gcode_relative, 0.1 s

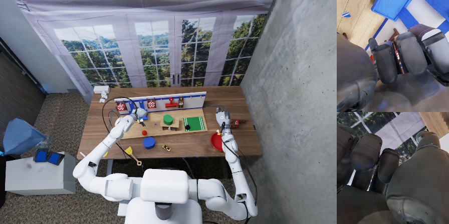R 575 -395 263, 72 -38 -58, -65 -8 -76, 42, tips -59 -132 244, -56 -183 245, -21 -128 155, -1 -126 152, 16 -134 143. L 547 174 191, 6 12 -99, 99 -12 5, 66, tips -81 135 218, -80 212 216, -33 154 119, -11 157 116, 4 170 108. Camera -157 -15 1381, 55 0 -83, 1 -100 0

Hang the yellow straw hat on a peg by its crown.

T1 G91 G1 X0.0 Y0.0 Z0.0 A0.0 B0.0 C0.0 S43.6
T2 G91 G1 X-6.0 Y8.2 Z-2.1 A-1.2 B0.7 C0.8 S68.4
